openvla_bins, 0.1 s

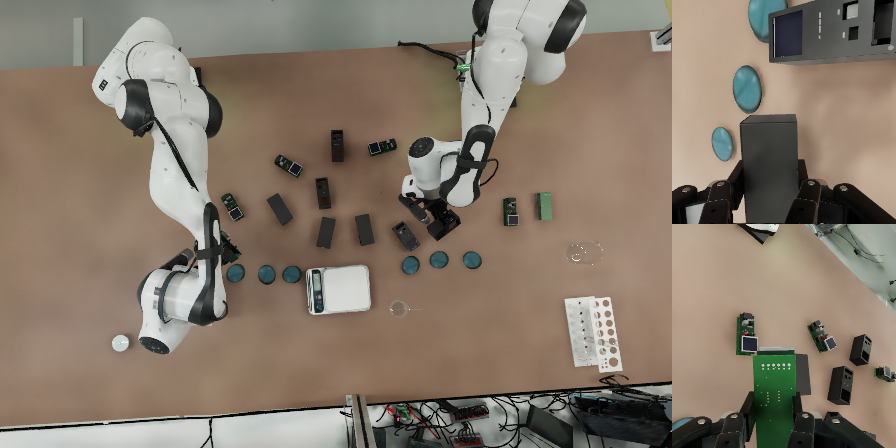R -309 71 1284, 23 -54 81, 73 -45 -50, 35. L 336 -2 1472, 34 54 77, -49 -60 64, 44. Camera 1525, 0 -11 -99

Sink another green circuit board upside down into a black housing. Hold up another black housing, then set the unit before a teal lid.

134 127 125 126 130 125 0 128 128 129 125 130 128 13
